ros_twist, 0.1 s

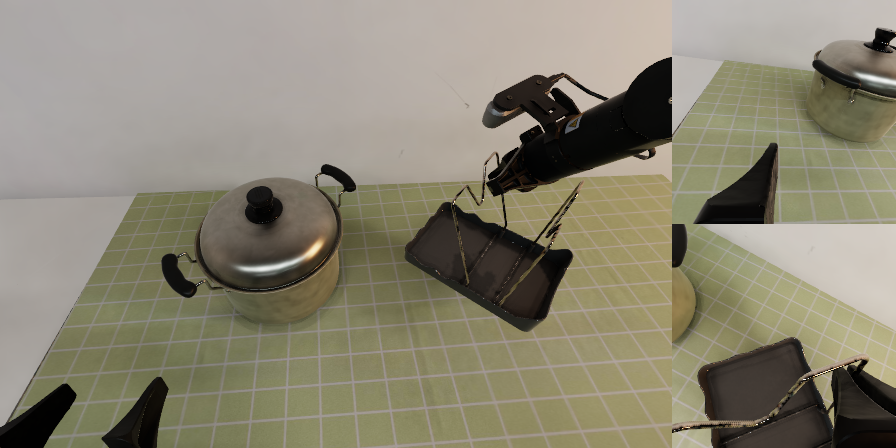R 440 -188 183, 55 19 -82, 48 -87 12, 3. L 175 288 144, 94 -5 -35, 0 -99 13, 100. Camera 93 41 489, 66 2 -75, -1 -100 -4

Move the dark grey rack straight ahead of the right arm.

right_twist: {linear: {x: -0.057, y: -0.129, z: 0.033}, angular: {x: 0.00, y: 0.03, z: 0.40}}
right_gripper: {position: 0.000}
left_twist: {linear: {x: 0.000, y: 0.000, z: 0.000}, angular: {x: 0.00, y: 0.00, z: 0.00}}
left_gripper: {position: 0.100}
